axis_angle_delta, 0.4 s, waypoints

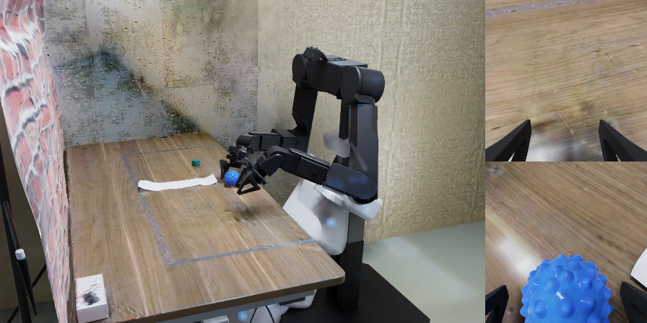R 380 -99 29, 52 47 -71, 67 -74 0, 96. L 447 163 102, 72 -18 -67, -24 -97 0, 59. Camera 997 1682 791, -33 -88 -34, -94 35 0

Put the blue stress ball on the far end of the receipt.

right position: 0.3 0.2 0.0; rotation: 0.81 0.40 -0.43 0.3; gripper: 9.7
left gripper: 6.1
